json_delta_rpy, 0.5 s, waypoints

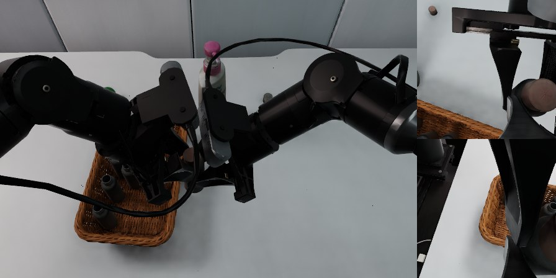R 231 26 262, -13 75 -65, 99 16 -1, 30. L 225 39 300, 15 -55 -82, -96 -29 2, 33. Camera 3 2 696, 55 1 -84, 0 -100 -1

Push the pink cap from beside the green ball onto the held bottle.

{"right": {"position": {"x": -0.7, "y": -0.1, "z": -2.1}, "rotation": {"roll": -0.3, "pitch": 0.2, "yaw": -0.1}, "grip": 0.18}, "left": {"position": {"x": 0.6, "y": -1.9, "z": 2.9}, "rotation": {"roll": -0.7, "pitch": -0.3, "yaw": 0.0}, "grip": 0.34}}
